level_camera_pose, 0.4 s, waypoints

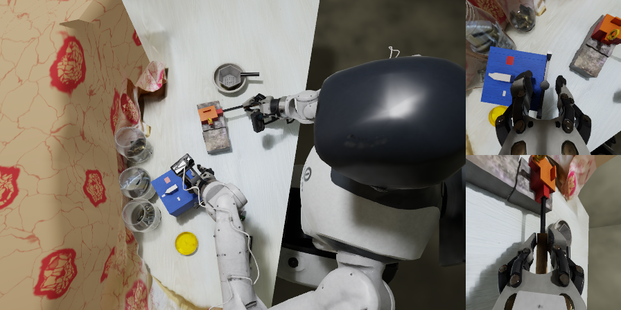R 51 1125 516, -87 45 20, -21 -71 67, 23. L -135 1056 236, -48 71 51, 73 0 68, 44. Camera 1206, 0 96 27, 100 0 0
R513781379413545520479429567023 L466764309452571551573500568044

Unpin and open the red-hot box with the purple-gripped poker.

R513781379413545520479429567000 L467762308452571552573500568045
